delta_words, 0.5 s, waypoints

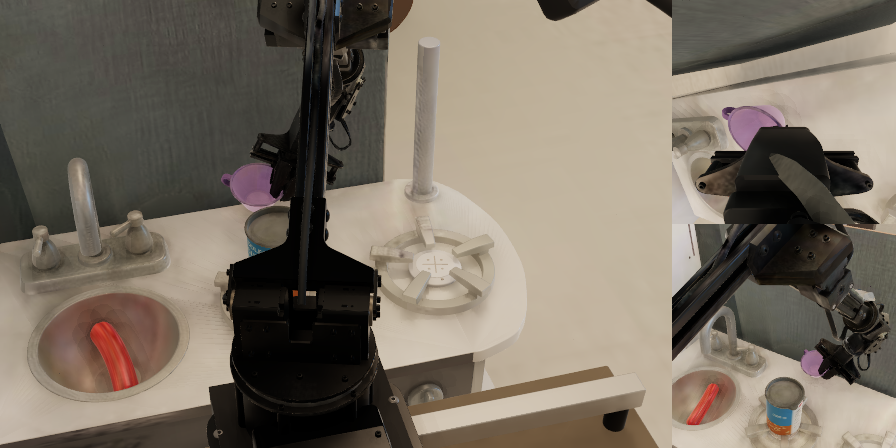R -64 716 939, -42 90 -4, 90 43 4, 6. Camera 769, 0 63 77, 100 0 0

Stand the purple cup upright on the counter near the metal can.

R left 12 down 17 away 4 tipleft 1 close 6
